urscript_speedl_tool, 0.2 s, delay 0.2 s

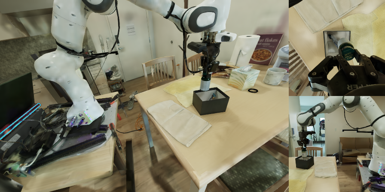R 310 290 588, 0 100 1, -5 -1 100, 39. Camera 519, -9 54 84, 99 16 0

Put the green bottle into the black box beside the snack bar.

speedl(in_tool([0.029, -0.003, 0.142, 0.03, -0.01, -0.03]), a=5)
rq_move(254)
